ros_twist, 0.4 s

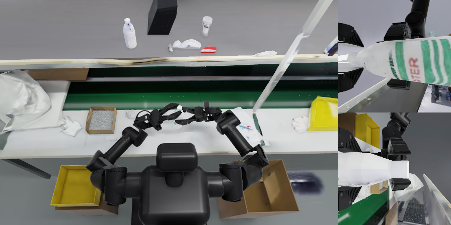R 455 -43 206, 1 98 -20, 100 -1 1, 60. L 451 -54 303, 14 -90 41, 99 15 0, 41. Camera -160 42 1263, 52 -3 -85, -3 -100 2

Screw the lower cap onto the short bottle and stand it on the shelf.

right_twist: {linear: {x: 0.010, y: -0.001, z: 0.001}, angular: {x: 0.00, y: 0.00, z: -0.55}}
right_gripper: {position: 0.019}
left_twist: {linear: {x: -0.003, y: -0.001, z: 0.001}, angular: {x: 0.01, y: 0.00, z: 0.55}}
left_gripper: {position: 0.031}
